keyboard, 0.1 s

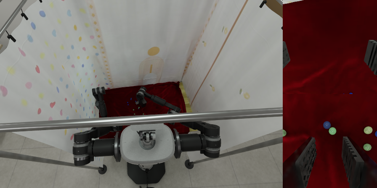R -45 1357 660, -13 99 -7, -49 0 87, 29. L -433 1307 634, 0 100 1, -1 -1 100, 80. Camera 1429, -2 86 51, 100 2 0

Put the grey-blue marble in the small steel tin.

R> a6 f6 s3 q1 x1
